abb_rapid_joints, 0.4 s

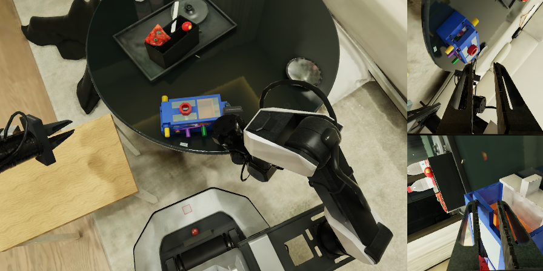R joints 28 137 -33 -72 -37 116, 428 -221 80, 87 -21 -45, -41 19 -89, 17. L joints -6 127 -85 8 -45 -73, 475 171 207, 37 -74 -56, 60 -26 75, 21. Camera 157 -33 742, 31 -13 -94, -39 -92 0
T_ROB_R: MoveAbsJ [27.8,137.3,-33.0,-71.8,-36.9,116.0], vmax, fine, tool0;
T_ROB_R: g_MoveTo 16.8;
T_ROB_L: MoveAbsJ [-5.8,127.2,-84.8,8.1,-45.4,-73.0], vmax, fine, tool0;
T_ROB_L: g_MoveTo 20.7;

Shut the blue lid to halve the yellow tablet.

T_ROB_R: MoveAbsJ [31.3,129.7,-30.2,-62.9,-40.0,114.7], vmax, fine, tool0;
T_ROB_R: g_MoveTo 17.1;
T_ROB_L: g_MoveTo 20.0;
